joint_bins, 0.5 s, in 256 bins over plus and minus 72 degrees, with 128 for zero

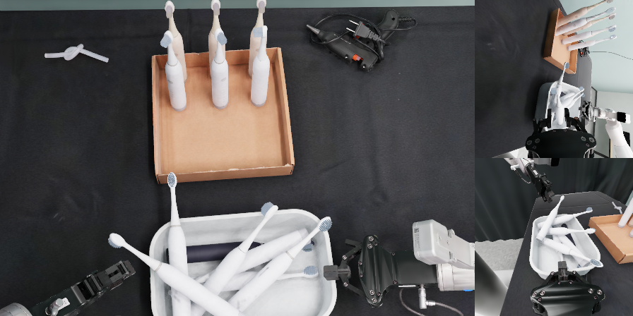R joints 26 50 -49 -77 39 -16 64, 368 -120 76, 3 96 -29, 100 -4 -1, 0. L joints -36 85 72 -126 -138 4 9, 355 156 127, 52 -61 -59, 22 -58 79, 26. Camera 171 7 978, 37 0 -93, -1 -100 0

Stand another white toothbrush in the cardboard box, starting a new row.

128 128 128 128 128 128 128 0 126 123 127 132 123 132 132 100
